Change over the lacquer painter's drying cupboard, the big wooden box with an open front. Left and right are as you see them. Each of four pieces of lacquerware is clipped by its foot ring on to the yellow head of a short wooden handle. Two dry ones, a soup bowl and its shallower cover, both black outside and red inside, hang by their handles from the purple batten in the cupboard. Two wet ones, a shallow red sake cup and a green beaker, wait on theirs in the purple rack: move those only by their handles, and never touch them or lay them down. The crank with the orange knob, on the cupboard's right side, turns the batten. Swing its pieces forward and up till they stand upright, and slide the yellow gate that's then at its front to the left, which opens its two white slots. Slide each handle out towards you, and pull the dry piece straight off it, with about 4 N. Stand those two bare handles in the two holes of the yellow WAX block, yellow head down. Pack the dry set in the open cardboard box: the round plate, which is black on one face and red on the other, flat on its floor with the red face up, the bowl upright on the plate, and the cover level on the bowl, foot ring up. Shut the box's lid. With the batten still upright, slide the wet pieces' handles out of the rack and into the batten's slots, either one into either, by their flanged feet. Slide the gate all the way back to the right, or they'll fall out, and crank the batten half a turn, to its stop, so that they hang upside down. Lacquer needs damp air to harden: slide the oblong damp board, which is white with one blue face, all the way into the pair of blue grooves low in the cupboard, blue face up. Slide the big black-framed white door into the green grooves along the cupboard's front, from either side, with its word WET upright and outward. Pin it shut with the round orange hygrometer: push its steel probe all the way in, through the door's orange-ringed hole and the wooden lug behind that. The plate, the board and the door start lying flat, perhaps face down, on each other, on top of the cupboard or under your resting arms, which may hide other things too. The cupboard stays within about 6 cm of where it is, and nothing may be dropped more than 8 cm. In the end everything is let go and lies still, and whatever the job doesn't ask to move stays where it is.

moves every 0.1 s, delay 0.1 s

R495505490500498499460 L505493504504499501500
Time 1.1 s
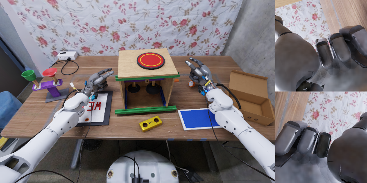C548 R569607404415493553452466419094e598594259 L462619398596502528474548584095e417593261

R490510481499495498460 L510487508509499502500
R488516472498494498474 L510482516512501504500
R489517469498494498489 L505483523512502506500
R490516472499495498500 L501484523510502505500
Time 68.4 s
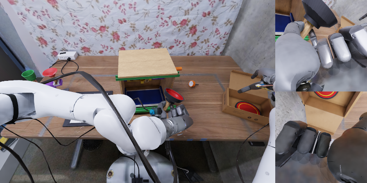C548 R625606355514597518427522436092e572604239 L530606331510499599592539491014e420563302

R488501489499483496500 L500484492495513492490
R485501488499482497500 L496491489497512491490
R483499489499482497500 L499494486499512490490
R482499488498482496500 L499498487499510491490
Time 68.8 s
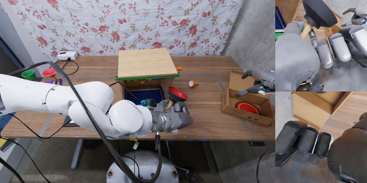C548 R617606352512597522447525419092e580602229 L531600328529502596592528472014e408556299

R479498489498482496500 L499501488499507493490
R477497489498482497500 L499502493499503497490
R475496488498482497500 L499503496
R474495488498482497500e525487489
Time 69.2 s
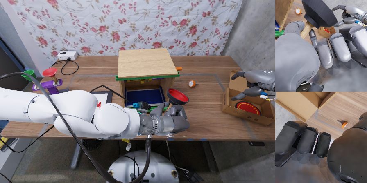C548 R606604348509597523472525407092e589598224 L531599325536500593591521464014e400554291

R472494487498482497500e527485492
R484497492498489498500
R483496492498490498500
R475492490497486498500
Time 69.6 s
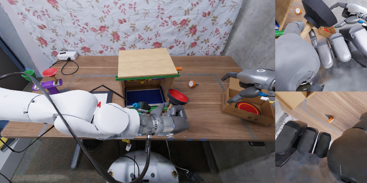C548 R596602344506597523493523403092e597594222 L531600325537500593591521464014e400554291

R479493492498489498500
R480492493498489498500
R472490491497486498500e526483503
R476490493498488498500e525482502
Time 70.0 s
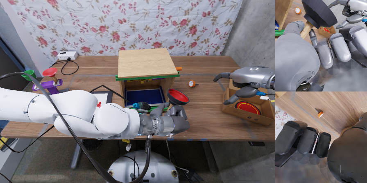C548 R586598340503598521511520403092e603590223 L531600324537500593591521464014e400554291

R475492492498489498500
R471490491497487499500
R472488492497487499500e524479510
R473488493497488498500e526475511
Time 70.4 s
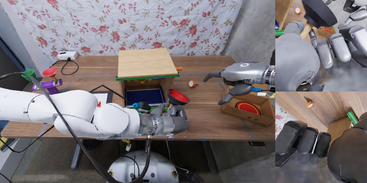C548 R575593337501598518528517405092e612584226 L531600324537500593591521464014e400554291

R471489492497488498500
R470489492497488499500
R470487493497488499500e521474519
R469486493497487499500e523468522
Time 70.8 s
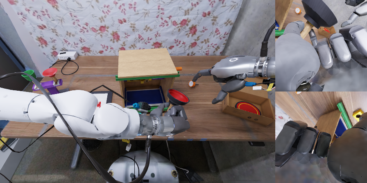C548 R565589334499599514542513410092e620577232 L531600324537500593591521464014e400554291

R470487493496488499500
R472488494496489499500
R474489496497490499500
R478491497497491500500
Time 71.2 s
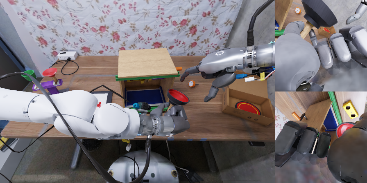C548 R551582330498600508558508419092e628564242 L531600324537500593591521464014e400554291

R482493498498493500500e508476518
R489496499499496499500e506483511
R491497498499496499500
R491497498499496500500
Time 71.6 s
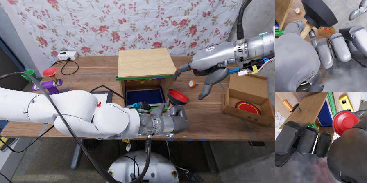C548 R544580329497600505565505424092e630557249 L531600324537500593591521464014e400554291

R492497499499497500500
R493498499499497500500
R493497499499497499500e498503512
R494497499499497499500e497506512
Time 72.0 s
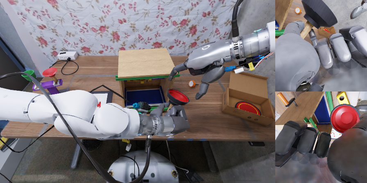C548 R541579329497600503568504427092e631554253 L531600324537500593591521464014e400554291

R492496499
R495498499500498500500
R497500499
hold
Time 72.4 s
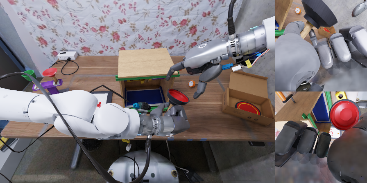C548 R539577328497600502570504429092e630555256 L531600324537500593591521464014e400554291

hold
hold
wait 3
R502510500
R504518499
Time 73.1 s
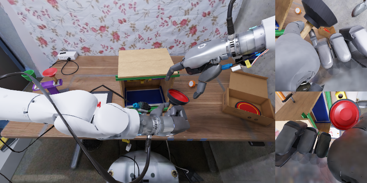C548 R539578328497600502571504429092e630555256 L531600324537500593591521464014e400554291

R503516498
R501513499
R500512500
R499512499
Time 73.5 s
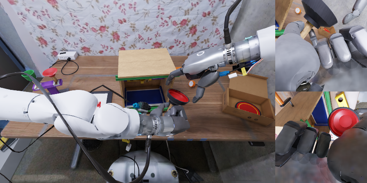C548 R540584328497600503571504429092e629558254 L531600324537500593591521464014e400554291

R499510499
R499509499
R499508499e497509497
R499506499e497508497
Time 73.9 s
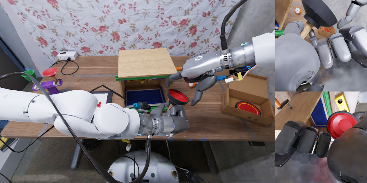C548 R540588328497600502571504429092e629560253 L531600324537500593591521464014e400554291

R499506499500500500496
R500507499
R499505498500500501460
R499502499500500501460
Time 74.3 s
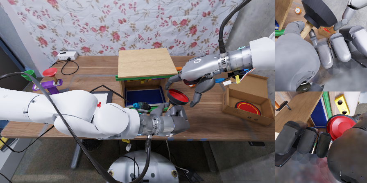C548 R540590329497600503571504429091e628562252 L531600324537500593591521464014e400554291

R500501499500500500460
R500501499499500500460
R500501499499500500460
hold
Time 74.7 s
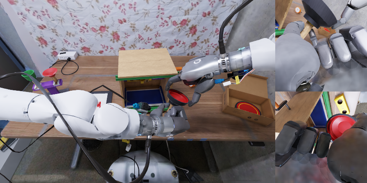C548 R539590328497600503571504429082e628562252 L531600324537501593591520464014e400554291

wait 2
R501498500
R502496501
R503493502
R503491503
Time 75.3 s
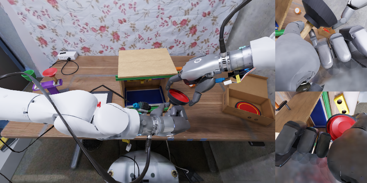C548 R540589328497600502571504429082e628562253 L532599324537500593591520464014e400554291

R505487505 L499503500
R506483507 L498504500
R507480507 L498504500
R508479508 L501501497
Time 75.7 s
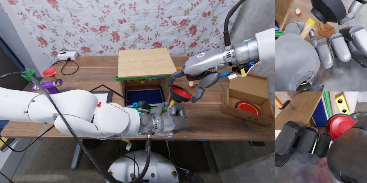C548 R541585329496600501571503429082e629559254 L531599325536500593591521464014e400554291

R505486507 L501501497
R503494504 L501501497
L501501497
L501501497
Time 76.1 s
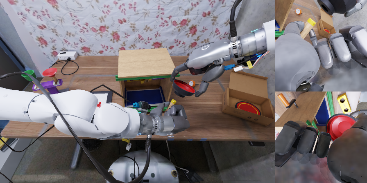C548 R543580331497600502571504429082e630557256 L531599325536500593591521464014e400554291

L501500497
L501500497
L501500498
L501500498
L501500498
L501500498
L501500498
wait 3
R513505503501502498490 L498502501497498498490
R527510506501505497490 L496505503493495495490
R534513507501506496490 L495506506492493495490
R535513506501506496490 L494506508492492495490
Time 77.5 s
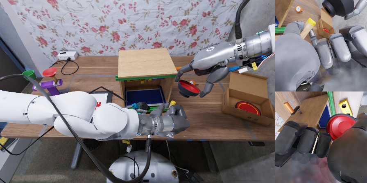C548 R550583333500600503568503427082e630558253 L531601324533505594593514466014e399555290

R534512506501506497490 L495505507493492494490
R522507504500504498490e503494488 L496504505496495496490
R523508504500504498490e504491489 L496505503495496497490
R530511505501505496490 L496505504493494495490
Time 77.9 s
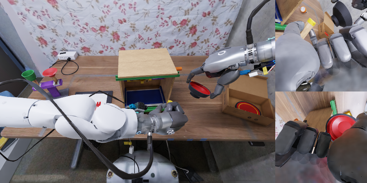C548 R561587335504600504563501422082e629560248 L529603326526512596596505473014e397556287

R535514506501506496490 L495506505492493494490
R522508504501504498490 L496505504495495496490
R523508504501504498490e502496492 L496504503495495496490
R529510505501505497490e502495491 L497505503493494495490
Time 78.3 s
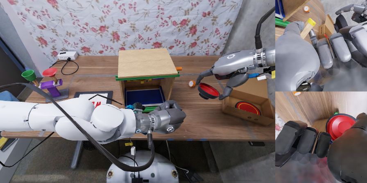C548 R571591337508600505558499419082e629561244 L528604327521518596598497480014e396557285

R535513506500506496490 L496506504492493494490
R522508504500504497490 L496504503496495496490
R522507505501504498490 L496504502496495496490
R529510506501505497490 L496505502493494494490
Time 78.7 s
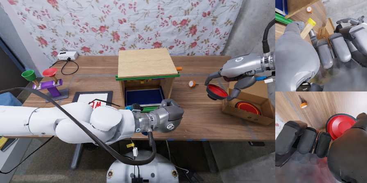C548 R583595339514599506553498415082e630560241 L527606327515526595598487488014e396559282

R535513506501506496490 L496507502492493494490
R522507504501504498490 L497505502495495496490
R521507504501504498490 L498504501495495496490
R528510506501504497490e500499498 L497505501493494494490
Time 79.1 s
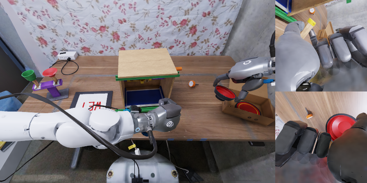C548 R594599341518598506547497412082e629562239 L526608327510534594598479497014e395561280

R534513507501505497490e500499498 L496506502493494493490
R523508504500504498490 L497505501495496496490
R522507504500504498490 L498505500495496496490
R528510506501505497490 L498504501494494494490
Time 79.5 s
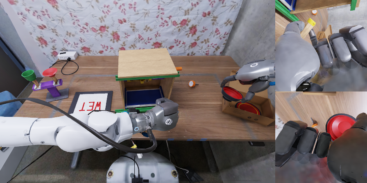C548 R605603343522597506541496409082e629562239 L525610327507541591595471506014e395562277

R534512507501506496490 L497506501493494493490
R521506505501504498490 L497505500495496495490
R521506505501504498490 L498504500495496495490
R529509506502504497490 L498504500493495494490
